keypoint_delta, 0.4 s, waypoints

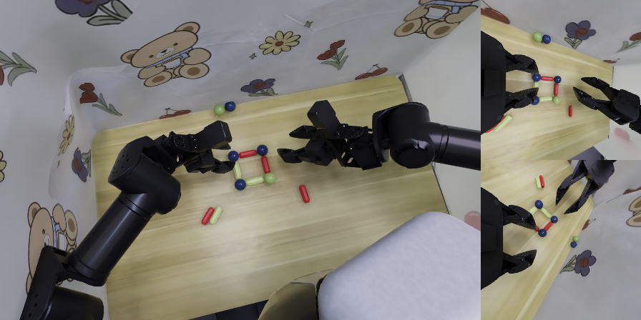R 128 866 244, -55 79 28, 60 14 79, 55. L -26 866 207, 54 82 16, 29 0 -96, 37. Camera 956, 0 98 22, 100 0 0

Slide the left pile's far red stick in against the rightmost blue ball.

R502498498496498499502500506 L496498500502500497500499506
